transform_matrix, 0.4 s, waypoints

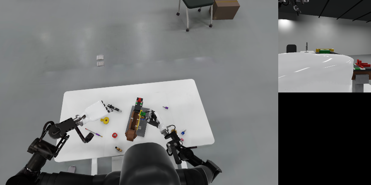R 388 -48 263, 27 91 32, 96 -29 0, 19, tips -57 134 183, -64 173 195, -55 135 143, -77 133 138, -98 136 136. L 331 159 452, 30 -18 -93, 24 -93 26, 46, tips 27 129 194, 33 191 203, 30 137 150, 52 135 148, 72 138 148. Camera 2 -7 1229, 50 -1 -87, -6 -100 -2
right matrix: -0.092 0.957 0.275 0.388 -0.310 -0.290 0.906 -0.048 0.946 -0.002 0.323 0.263; gripper: 0.019; thumb: -0.057 0.134 0.183; index: -0.064 0.173 0.195; middle: -0.055 0.135 0.143; ring: -0.077 0.133 0.138; little: -0.098 0.136 0.136
left matrix: 0.922 0.240 0.304 0.331 0.304 -0.935 -0.184 0.159 0.240 0.262 -0.935 0.452; gripper: 0.046; thumb: 0.027 0.129 0.194; index: 0.033 0.191 0.203; middle: 0.030 0.137 0.150; ring: 0.052 0.135 0.148; little: 0.072 0.138 0.148

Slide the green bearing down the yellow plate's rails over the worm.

right matrix: -0.089 0.957 0.275 0.387 -0.311 -0.289 0.905 -0.047 0.946 -0.005 0.323 0.259; gripper: 0.000; thumb: -0.057 0.134 0.184
left gripper: 0.050; index: 0.033 0.190 0.203
